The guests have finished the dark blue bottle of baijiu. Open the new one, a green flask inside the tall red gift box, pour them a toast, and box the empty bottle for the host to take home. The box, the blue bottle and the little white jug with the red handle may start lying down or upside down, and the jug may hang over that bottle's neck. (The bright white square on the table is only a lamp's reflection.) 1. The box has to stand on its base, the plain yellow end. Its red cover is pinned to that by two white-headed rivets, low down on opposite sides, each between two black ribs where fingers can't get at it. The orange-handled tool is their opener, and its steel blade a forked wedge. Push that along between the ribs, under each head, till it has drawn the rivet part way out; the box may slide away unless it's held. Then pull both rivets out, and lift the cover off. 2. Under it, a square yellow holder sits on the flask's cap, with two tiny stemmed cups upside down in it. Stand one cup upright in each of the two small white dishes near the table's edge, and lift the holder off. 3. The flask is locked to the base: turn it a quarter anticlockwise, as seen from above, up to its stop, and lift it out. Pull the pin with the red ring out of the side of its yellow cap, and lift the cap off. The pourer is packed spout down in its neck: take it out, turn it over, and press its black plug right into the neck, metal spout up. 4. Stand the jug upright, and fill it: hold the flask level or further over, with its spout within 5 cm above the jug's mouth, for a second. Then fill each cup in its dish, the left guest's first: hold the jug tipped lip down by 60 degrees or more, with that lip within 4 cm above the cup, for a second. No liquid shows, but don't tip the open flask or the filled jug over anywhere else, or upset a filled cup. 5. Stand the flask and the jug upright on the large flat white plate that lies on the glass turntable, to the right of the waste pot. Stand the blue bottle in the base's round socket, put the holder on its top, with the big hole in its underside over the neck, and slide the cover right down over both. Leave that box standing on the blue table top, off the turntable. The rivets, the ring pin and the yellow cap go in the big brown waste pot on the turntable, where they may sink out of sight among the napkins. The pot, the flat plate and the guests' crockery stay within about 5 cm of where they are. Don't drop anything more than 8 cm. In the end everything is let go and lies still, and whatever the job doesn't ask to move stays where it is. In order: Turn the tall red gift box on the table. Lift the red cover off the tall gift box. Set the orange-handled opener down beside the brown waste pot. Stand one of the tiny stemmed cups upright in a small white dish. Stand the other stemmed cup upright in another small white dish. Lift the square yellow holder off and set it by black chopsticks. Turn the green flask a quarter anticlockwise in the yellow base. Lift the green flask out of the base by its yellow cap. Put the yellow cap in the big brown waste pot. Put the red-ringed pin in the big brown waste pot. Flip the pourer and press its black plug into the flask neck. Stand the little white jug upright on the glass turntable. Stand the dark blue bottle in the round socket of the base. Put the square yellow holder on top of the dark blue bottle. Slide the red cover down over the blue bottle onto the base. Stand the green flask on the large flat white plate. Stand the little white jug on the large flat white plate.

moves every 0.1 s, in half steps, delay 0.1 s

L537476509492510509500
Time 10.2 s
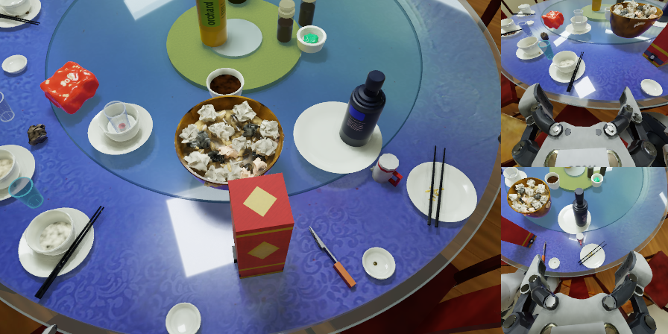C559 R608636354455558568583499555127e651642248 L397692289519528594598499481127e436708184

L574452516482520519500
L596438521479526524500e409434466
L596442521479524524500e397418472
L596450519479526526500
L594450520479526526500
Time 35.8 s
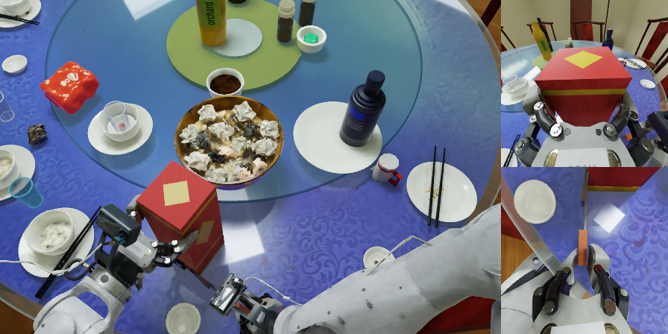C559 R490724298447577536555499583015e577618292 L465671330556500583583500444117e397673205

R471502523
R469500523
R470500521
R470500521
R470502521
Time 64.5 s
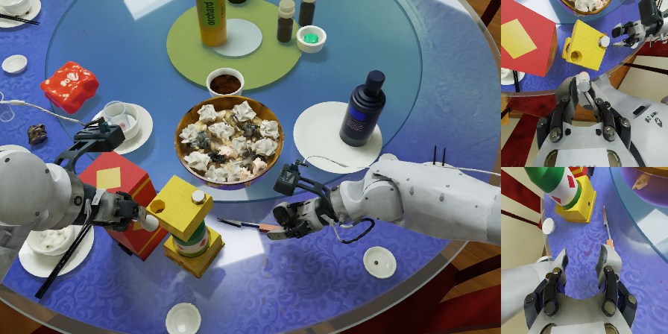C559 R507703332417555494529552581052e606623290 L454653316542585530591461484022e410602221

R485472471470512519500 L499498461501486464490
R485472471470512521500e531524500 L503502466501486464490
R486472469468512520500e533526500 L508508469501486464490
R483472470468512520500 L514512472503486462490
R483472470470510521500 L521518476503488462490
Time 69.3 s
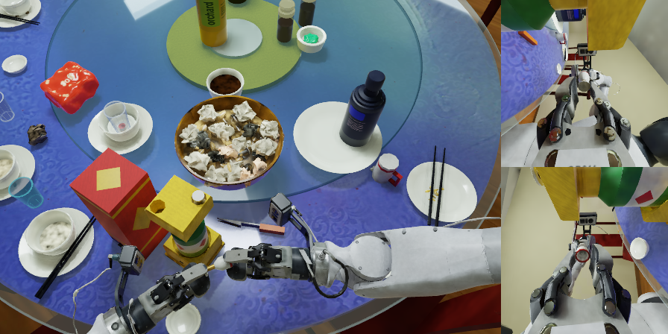C559 R485679308400499505499600500025e612635293 L479680305579500561500400499022e397669195

R500500498500498498475
hold
hold
hold
hold
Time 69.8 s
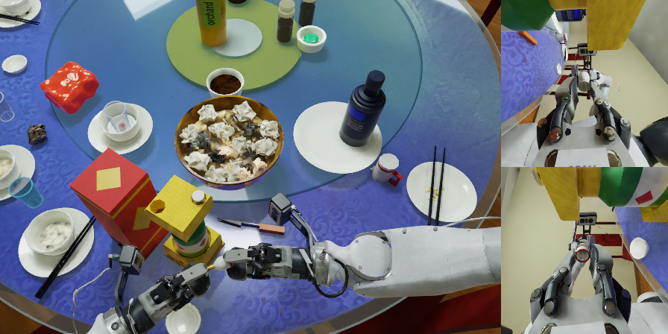C559 R485679308400499505499600500025e612635293 L479680305579500561500400499022e397669195

L500502500498500500521
L500500500498500500521
L500500500500500500518
hold
hold
hold
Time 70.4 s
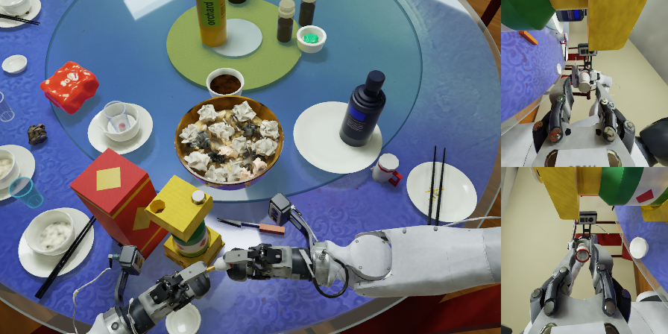C559 R485679308400500504500600500025e612635293 L479680305579500562500400500042e397668195

hold
R513500507 L471498490500500502500
R528500514 L443496481499502504500
R530502516 L443500481498500508500
R515502509547502499490 L455488500496500520500
R505500505595502496490 L463470513494502529500
R500500500607500494490 L467452524497502536500
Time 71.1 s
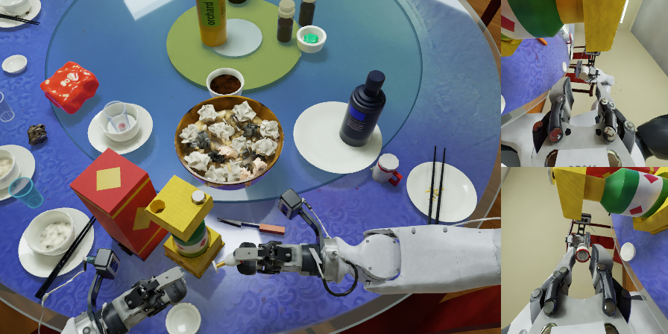C559 R489680310400499505501594533025e614633291 L468677303579512560512401503042e395657192

R500500500609500495490e496494499 L468448526499502536500
R496510491570500483490e502484492 L474448528499504536500
R491514484530502471490 L476452528497504536500
R487516473513500466490 L483456527497506536500
R487518471511500463490 L488458528495506536500
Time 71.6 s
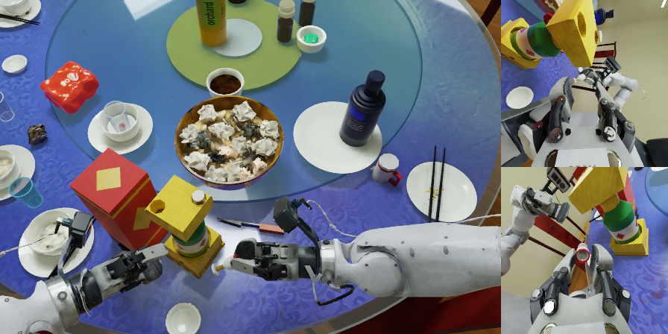C559 R488683308401513507514565575025e611625289 L462667309574537557541409506042e393647198

R487522471511500463490 L497464528493506537500
R485520471511500463490 L501466529495506538500
R483522472511500463490 L508470530493508537500
R481522470511498465490 L514474531491508535500
R481524470511498465490 L520478532491508535500
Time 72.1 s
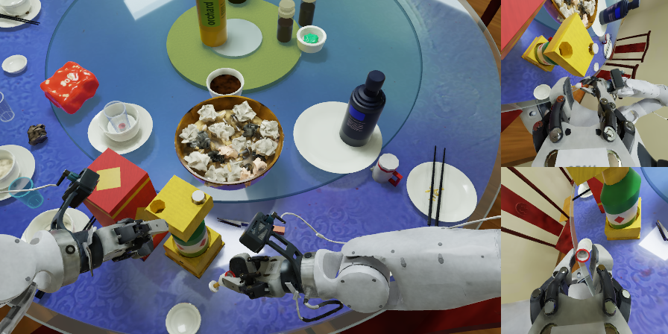C559 R485690302413548511537548580025e599610282 L462659316559565548570429508042e399620212

R479526472511500463490 L523480531491508535500
R475526471511500463490 L526482532489508537500
R471526472511498465490 L526482532489508535500
R467528471511498465490 L526482532491508535500
R463528472509500463490 L524482533491508535500
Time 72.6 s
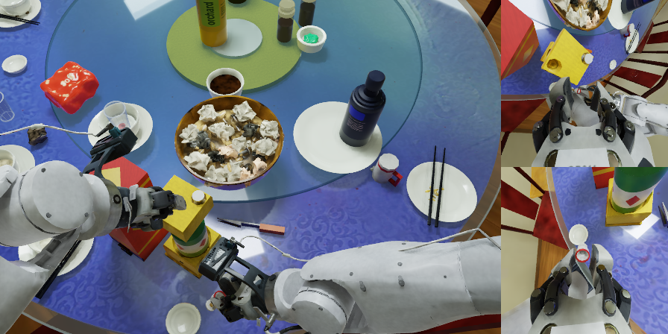C559 R480698295432571516549529582025e584602277 L468655323541583538588453508042e412602226

R459526472509500465490 L525484529491510535500
R458522476508500471490 L519486526494510531500
R471514482506500481490 L513492517496506520500
R476510487505500485490 L510494512497506516500
R478512488503500482490e461516501 L506496509497508516500
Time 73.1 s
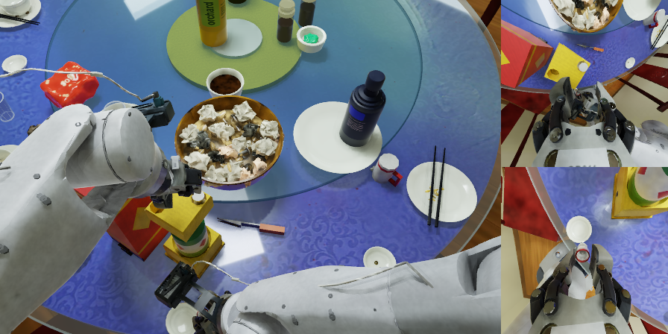C559 R473705289455586522556508582025e563600271 L472652329520593530598478503042e429591237

R478512488503500484490e466520508 L509498508499508514500
R478510488502500490490 L505498507500506512500
R484508489502500492490 L505498505498504510500
R489506494501500494490 L505498505499502506500
R493502497e498516520 L505500505498506510500
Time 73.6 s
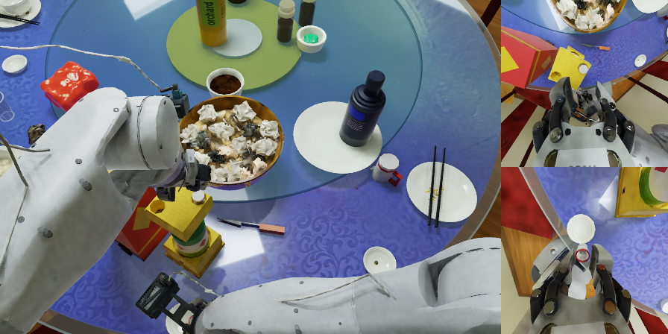C559 R469708287464590524557500582025e556603271 L474651331512595529599488499042e436589241

R496500499e507518528 L507500507497508516500
R495500495 L509498508498510520500
R496500497 L507498507499508516500
L503500505498504508500
Re504508513
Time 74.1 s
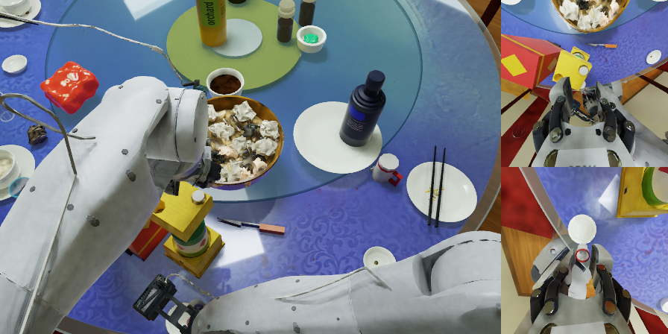C559 R469708287464590524557500582025e556605274 L475650332502596527600500492042e442588244

Re504508513
hold
hold
hold
hold
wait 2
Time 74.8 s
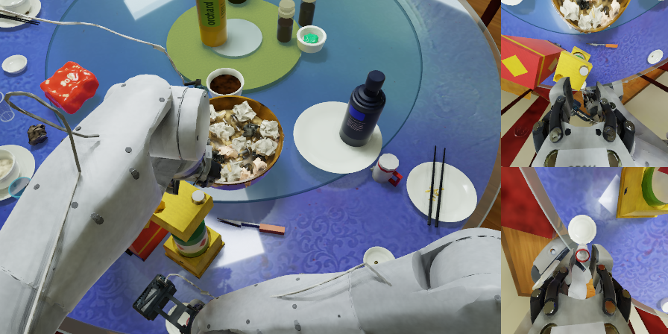C559 R469708287464590524557500582025e556606275 L475651332502596526600500492042e442589244

hold
R486514510 L499528504500496500500
R475526515 L499552506
R479526514 L500554500
R481526513e485534526 L500542500498496500500
R479526512e486540530 L500536502
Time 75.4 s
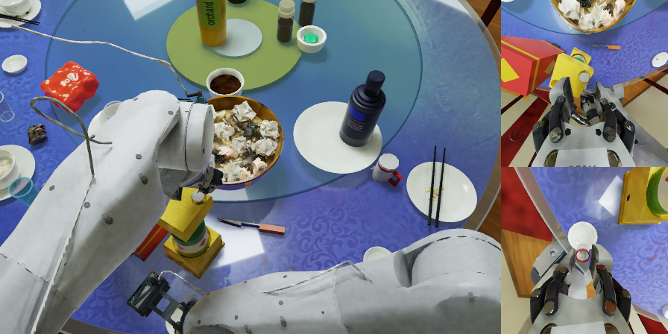C559 R465711289464590525556500583025e553609276 L475659333501596527600501494042e442590246

R481526504 L500532500
R487520502 L500526498
R495520503 L498522498
R497516504e500528522 L498518498
R498512502e503530525 L500512498
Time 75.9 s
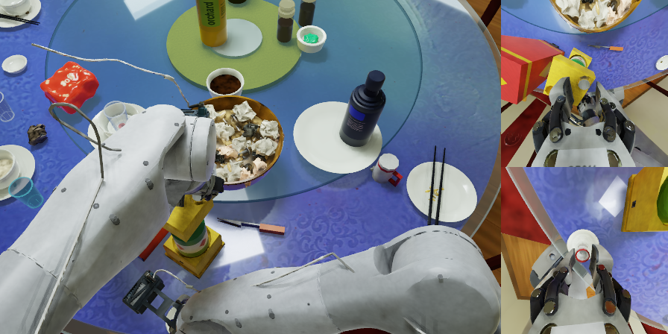C559 R462717292464590525556499583025e550616281 L475666334500596526600501495042e441591247

R497512495 L500506498500500498460
R499514496 L500502500500500498460
R500514500 L500500500500498500471
R500514500e501520515 L500500500500498500479
R500508502500500498520e502518513 L500500498500500500479
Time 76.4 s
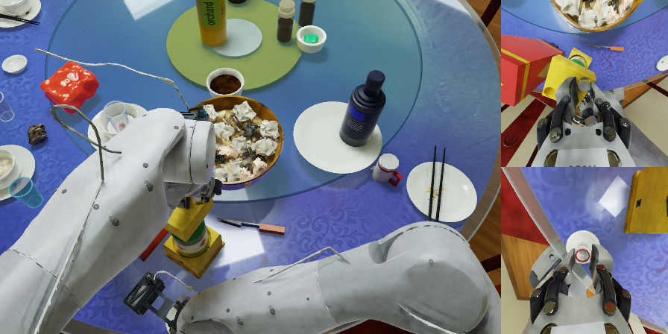C559 R461719291464590525556499583025e550620284 L475667334501596526600501495021e440591248

R501506496498500498520 L500500498500500500479
R503504496500500500517
hold
hold
hold
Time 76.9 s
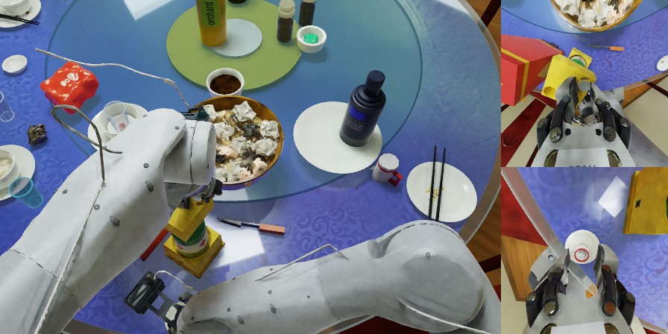C559 R461720291464590525557500582044e551621285 L475667333501596526600501495021e441591247

hold
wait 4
R507456497500500502509 L500476500
R513412496499500504509 L500452500
R530396502501500518506 L503438507503500496490
R550406504500502531500 L503442505
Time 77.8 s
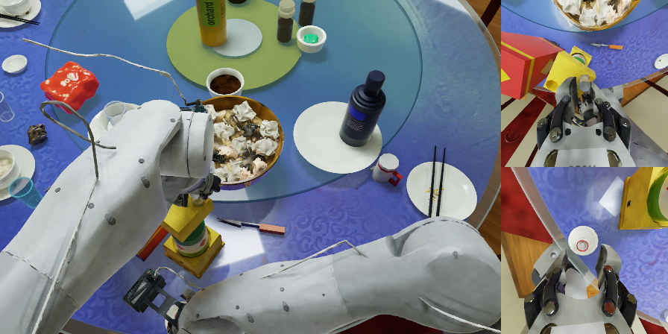C559 R464710291461589524557502582052e557617285 L474661333501597525600500496021e441590246

R559428501498502530500 L506460503502500488490
R553440502499500528500 L510476502504498480490
R546450503499500524500e593484493 L506486499502496480490
R544450513499500524500e590486487 L509492498502498478490
R546448523499502524500 L513494498503498472490
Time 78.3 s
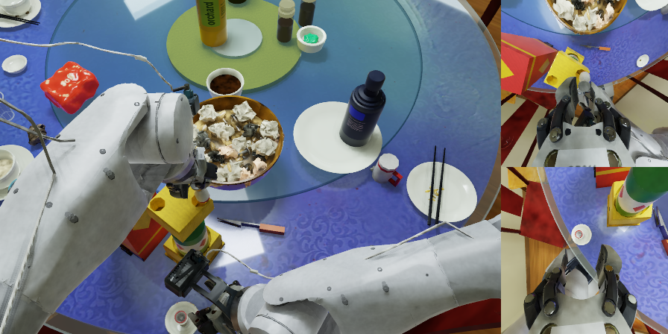C559 R475692292440576524555518582052e585612287 L476654333513595527599487497021e437591244

R544452527498502522500 L511496496501498474490
R539456530497502524500 L509496496501498474490
R539456538497502524500 L511496496503498474490
R541456541495502524500 L509496496503498474490
R540456544495502524500 L511496496503498474490
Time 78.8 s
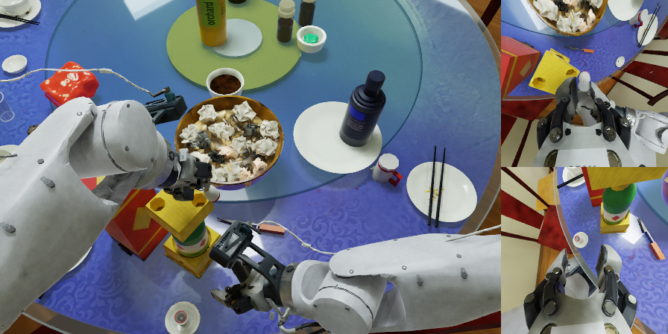C559 R486678300423560522549533581052e610617284 L479653332537588530592461499021e426595241

R540458546495502526500 L509496496501498474490
R540458548495502526500 L511498496501498474490
R538460548495502526500 L511496498503496472490
R537458550495504526500 L511496496503496472490
R536462546495504524500 L509496494503498476490
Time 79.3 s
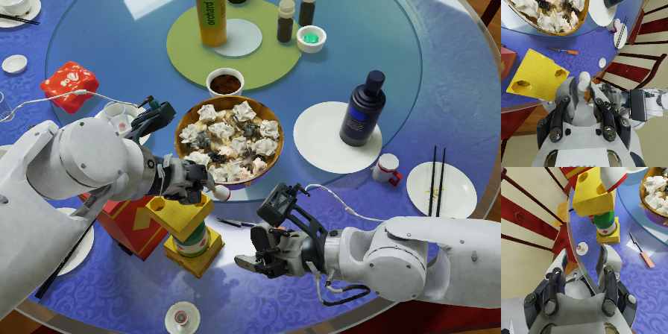C559 R495667311411541521540547579052e626626279 L482652331556576533580440501021e417601238

R534460547495504526500 L509496494501498474490
R535458550493504527500 L511494496502498470490
R530466545494504521500 L507498497503498476490e469536492
R528466544493506523500 L509498496503498474490e467538492
R528460544492506529500 L513494494502496468490
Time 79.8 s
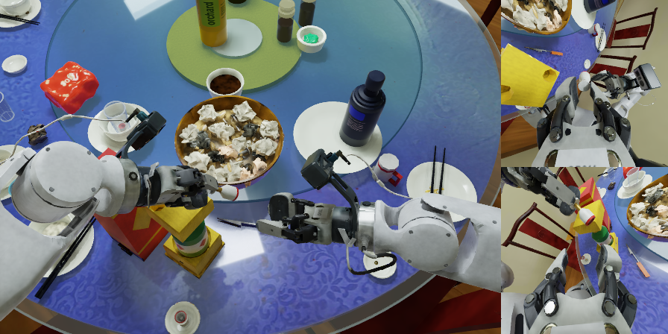C559 R503656321405522521530558576052e635635276 L484650330572560536563423501021e409609235

R525470537496506522500 L509498496501496476490
R520476532497504518500 L507498495502498480490
R519472528496504520500 L507494497502500480490
R521476530495504517500 L505498497501498482490
R516480523497502514500 L504498499501498486490
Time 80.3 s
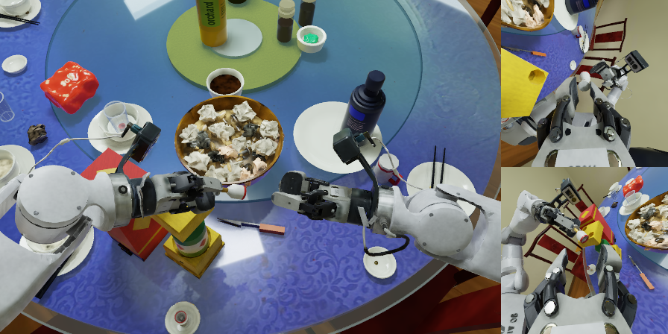C559 R507650328403506524522566572052e637639274 L486650329581545538548412502021e404615233

R511486518498504510500 L504498499500500490490
R506494511452504515500 L508494500502498478490
R503498505408502525500 L511492496505496464490
R502500502444500516500 L505502495500496478490
R502500502448500514500 L505502495500498480490
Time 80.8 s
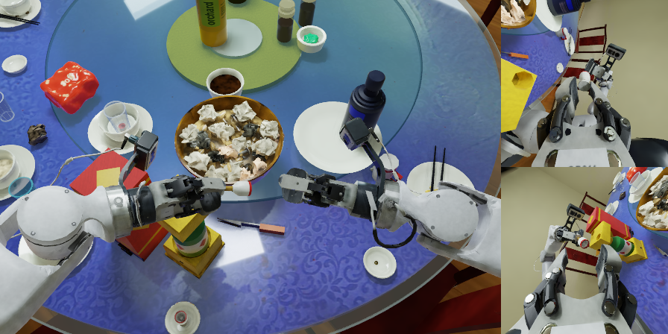C559 R509647330403501525511592539052e638642274 L488649328587527540529404502021e401621232

R502498502421500521500 L511492496504496470490
R502500502440500515500 L507500497500496478490
R502500502478500506500 L507500493500498478490
L509492496504496470490
L507502497501498476490
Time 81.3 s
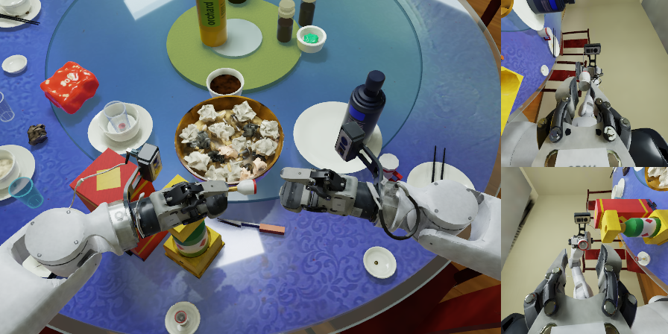C559 R509647330403501525501600500052e638643275 L490647327590504544504400500021e399625231

L504502499500500490490
hold
hold
hold
hold
hold
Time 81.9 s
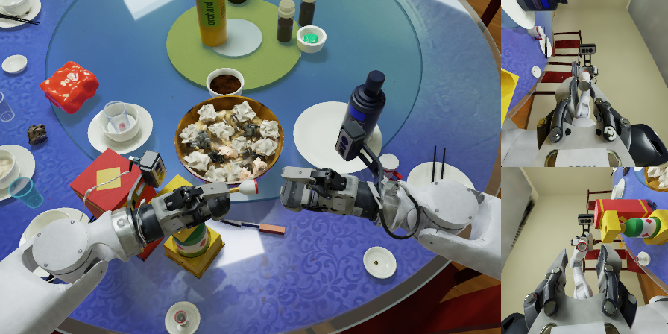C559 R509647331403500525500600500052e638643275 L490647327590500544500400500021e399627232

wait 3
R480498496
R463498493
R460500488500498498500
R473500491
R479500494
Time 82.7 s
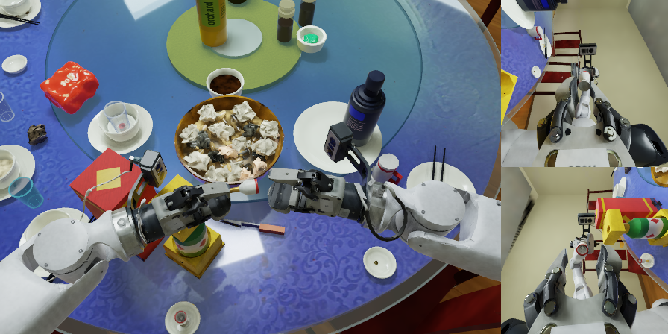C559 R503647329403501525501600500052e635641278 L491647327590500544500400500021e399627232

R478500496
R480500496
R484500497
R486502497
R486502497
